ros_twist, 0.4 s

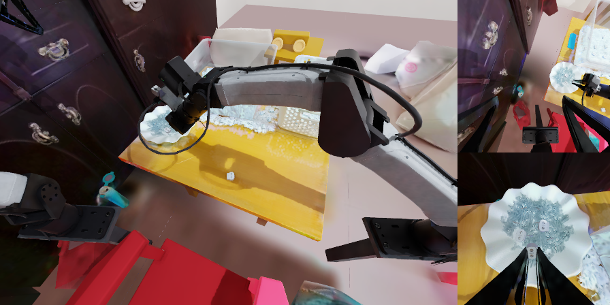R 304 202 38, 30 60 -74, 89 -45 0, 15. L 280 445 318, 50 2 -87, 0 -100 -2, 98. Camera -83 0 424, 59 6 -81, 5 -100 -3

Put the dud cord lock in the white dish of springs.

right_twist: {linear: {x: 0.000, y: 0.000, z: -0.001}, angular: {x: 0.01, y: 0.00, z: 0.00}}
right_gripper: {position: 0.010}
left_twist: {linear: {x: 0.000, y: 0.000, z: 0.000}, angular: {x: 0.00, y: 0.00, z: 0.00}}
left_gripper: {position: 0.098}
